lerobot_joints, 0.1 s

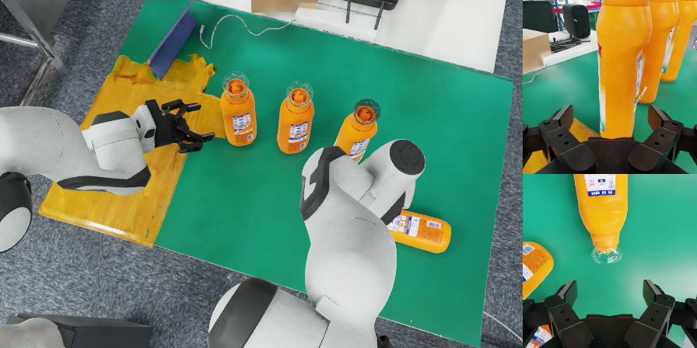R joints -31 15 12 -130 9 143 25, 506 -403 167, 1 15 -99, -99 10 0, 76. L joints -14 35 1 -118 -130 131 112, 637 -6 148, 58 -73 -36, -78 -63 1, 85. Camera 169 -266 1223, 32 7 -95, 23 -97 0
{"right_j1.pos": -30.9, "right_j2.pos": 15.5, "right_j3.pos": 11.8, "right_j4.pos": -129.9, "right_j5.pos": 8.5, "right_j6.pos": 142.6, "right_j7.pos": 24.6, "right_grip.pos": 89, "left_j1.pos": -13.9, "left_j2.pos": 34.7, "left_j3.pos": 0.6, "left_j4.pos": -118.3, "left_j5.pos": -130.4, "left_j6.pos": 130.9, "left_j7.pos": 112.2, "left_grip.pos": 100}

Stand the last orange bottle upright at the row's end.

{"right_j1.pos": -28.2, "right_j2.pos": 20.3, "right_j3.pos": 8.9, "right_j4.pos": -128.8, "right_j5.pos": 1.5, "right_j6.pos": 147.8, "right_j7.pos": 27.7, "right_grip.pos": 89, "left_j1.pos": -13.0, "left_j2.pos": 31.0, "left_j3.pos": 0.8, "left_j4.pos": -123.6, "left_j5.pos": -129.9, "left_j6.pos": 127.4, "left_j7.pos": 114.6, "left_grip.pos": 100}
